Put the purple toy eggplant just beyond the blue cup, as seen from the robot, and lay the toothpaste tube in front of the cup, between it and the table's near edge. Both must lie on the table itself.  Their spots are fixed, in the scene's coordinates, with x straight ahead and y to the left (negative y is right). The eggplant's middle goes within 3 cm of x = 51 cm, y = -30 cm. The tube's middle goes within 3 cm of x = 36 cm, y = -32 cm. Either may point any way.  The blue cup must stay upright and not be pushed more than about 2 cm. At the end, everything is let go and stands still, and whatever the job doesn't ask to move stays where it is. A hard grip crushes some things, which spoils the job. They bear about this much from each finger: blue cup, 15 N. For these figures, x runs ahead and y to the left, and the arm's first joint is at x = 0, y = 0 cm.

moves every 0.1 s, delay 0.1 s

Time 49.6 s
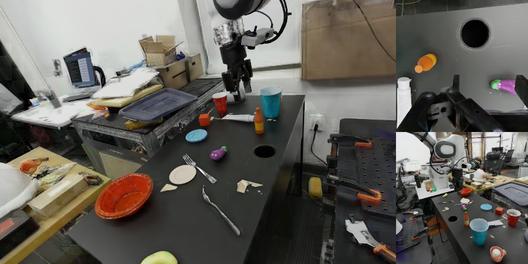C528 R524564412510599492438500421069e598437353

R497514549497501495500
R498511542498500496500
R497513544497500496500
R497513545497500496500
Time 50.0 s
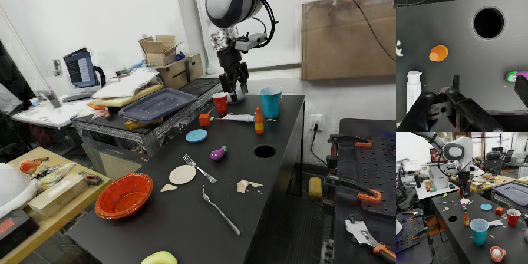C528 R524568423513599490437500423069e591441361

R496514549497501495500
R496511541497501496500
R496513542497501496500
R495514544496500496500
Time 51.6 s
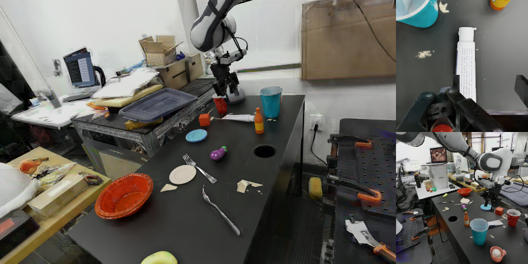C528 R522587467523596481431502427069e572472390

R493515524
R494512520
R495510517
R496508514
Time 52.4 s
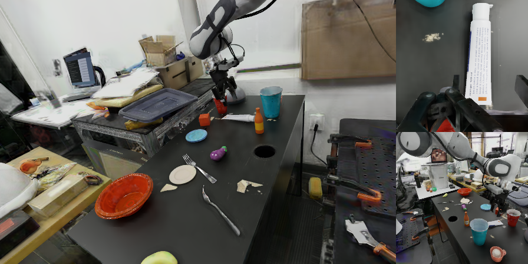C528 R520593475523595480431502428069e570485397

R498504508
R498503506
R498501503
R498499502
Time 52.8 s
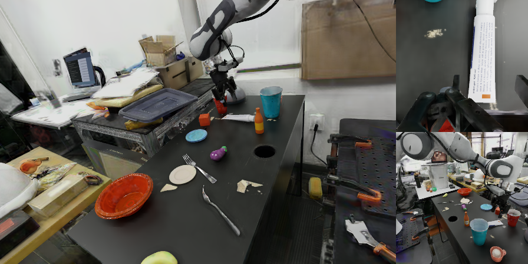C528 R520595477523595480431502428069e570488398

R499498501
R499498501
hold
hold
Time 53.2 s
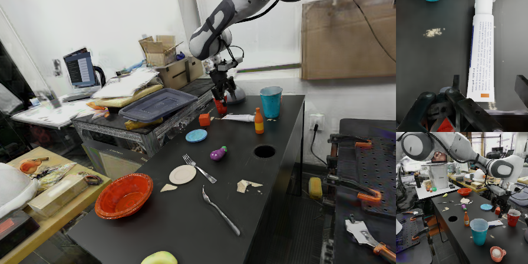C528 R520594477522595479431500428069e570489398

hold
hold
hold
hold
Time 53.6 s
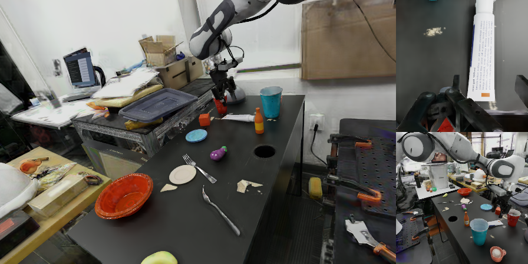C528 R520594477522595478431499428069e570490399

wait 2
R502514496500501499494
R504526493500501499494
R505534491
R504530493
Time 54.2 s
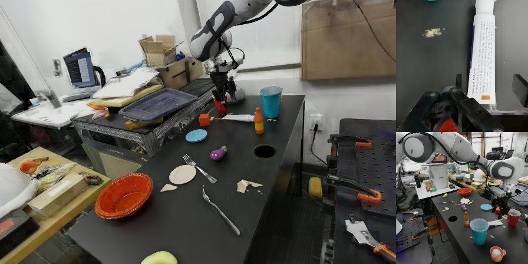C528 R521598476523595477431499428064e569491399

R503527494
R502522494
R502519494
R501517494
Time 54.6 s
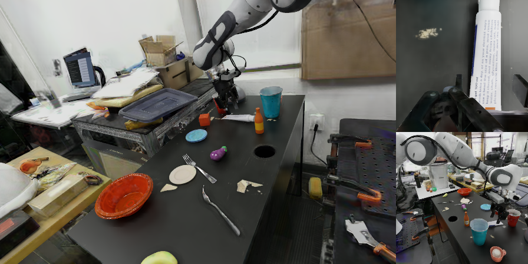C528 R522606475523594477431499427064e569494400

R501515494
R500513495
R500512495
R500512495
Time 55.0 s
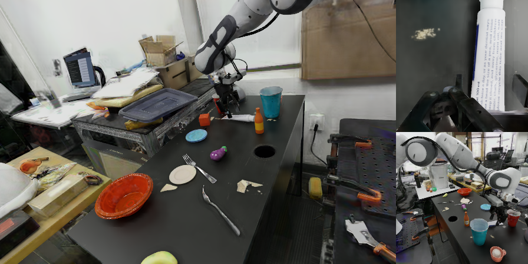C528 R522609474523594477431499428064e569495400

R500512494
R500510495
R499507495
R498505496
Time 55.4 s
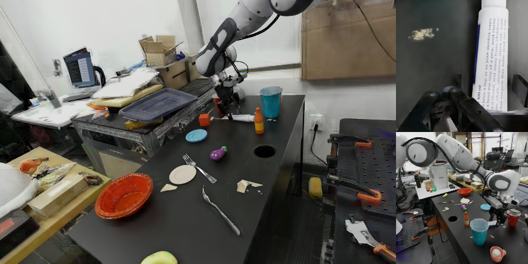C528 R523612474523594477431499428064e569495400

R498503496
R498502496
R498502496
R499501496
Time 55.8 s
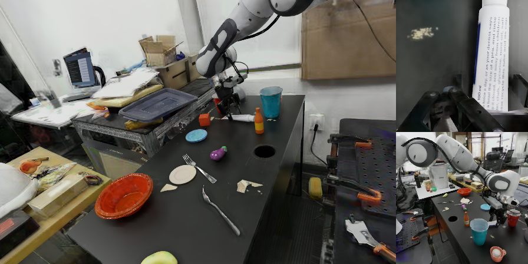C528 R523613474523595478431499427064e568495400

R500499496
R500497497
R501497497
R501497497
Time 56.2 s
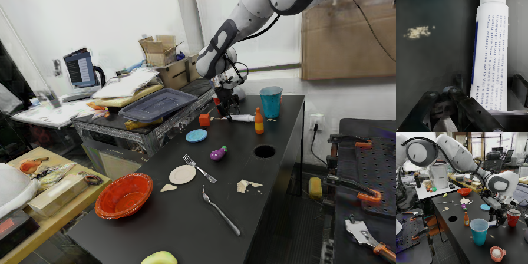C528 R522613473523595478431500428064e568495399

R501497499
R500497500
R500498501
hold
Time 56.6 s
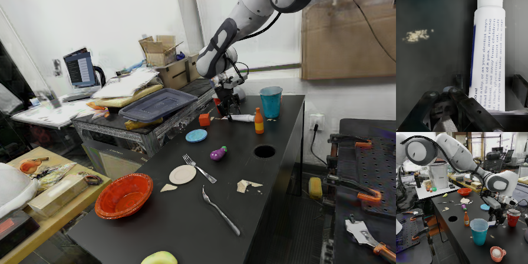C528 R522613473523595478430500428064e568494399

hold
hold
hold
R500501501500500500460
R500501501500500500460
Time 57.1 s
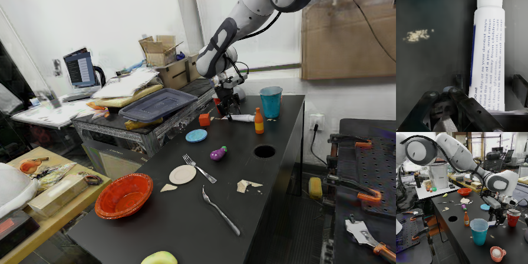C528 R522612473523595478430500428060e568494399

R500501501500500500460
R500501501500500500460
R500501501500500500460
R500501501500500500460
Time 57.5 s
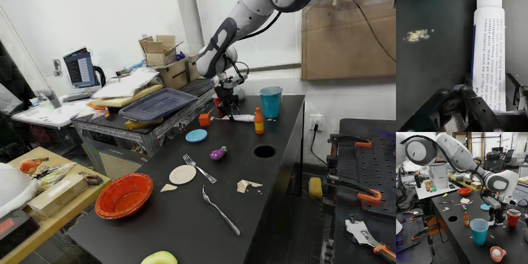C528 R522612473523595478430500428044e568493399

R500501501500500500460
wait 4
R500488501
R500476500
R502457500
R504440498
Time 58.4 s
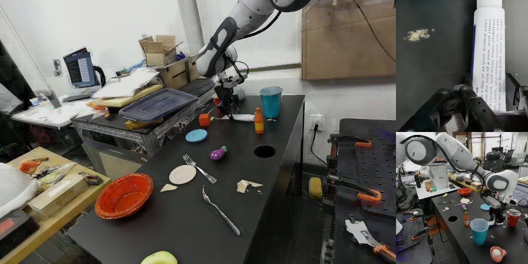C528 R522610473522595479430500428044e569491399

R511427494
R517421491
R523425487
R527432485
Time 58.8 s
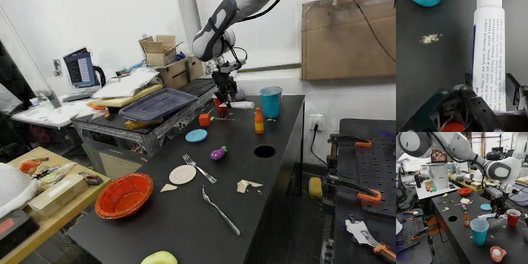C528 R522591474521596479430500429044e571482396

R524454486
R519473488
R514488490
R511496493499498498490
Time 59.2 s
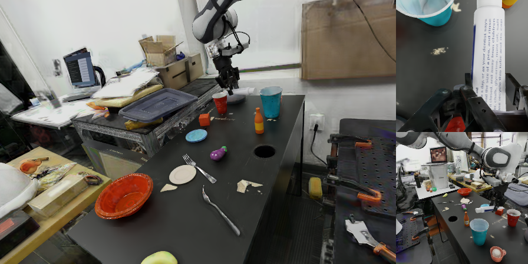C528 R526580472521595478429499430044e575473393

R509497495499498498490
R508496497
R506494498
R504493499
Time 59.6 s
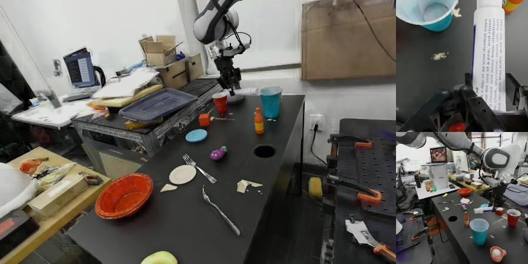C528 R528580471522595478429500429044e575472392

R503494499
R501497499
hold
R499502499
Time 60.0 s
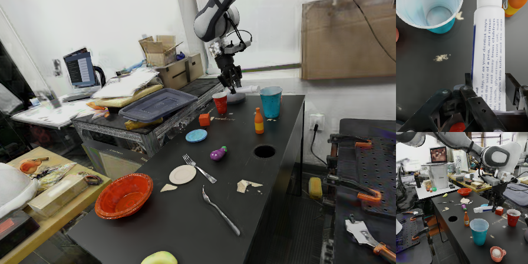C528 R528578471522595478430500429044e575471392

R499502500
hold
hold
R499501502
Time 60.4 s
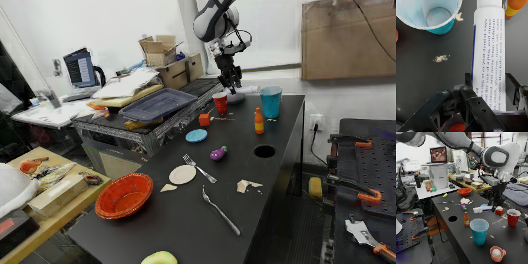C528 R529579470523595478430500428044e575470391

hold
R499501501
R499501501
R499501501
R508496494500493501490
R518490486500485501490
R524487481501479500490
R527485477501475501490
R526485474501473501490
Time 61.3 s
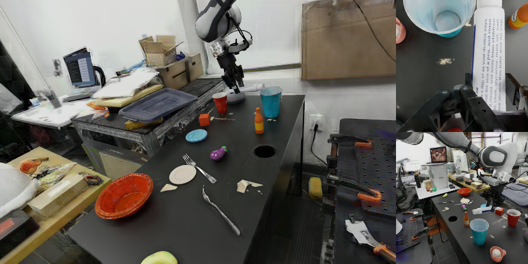C528 R534577468527594481443500418044e577466389

R526487472501472502490
R526490471501472502490
R526492471501471503490
R526493471501471503490
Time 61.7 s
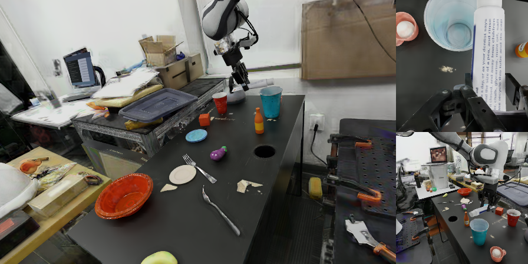C528 R541575463532594489468500405044e582457382

R525494472501471503490
R525494472501471503490
R525494472501471503490
R525494473501471503490
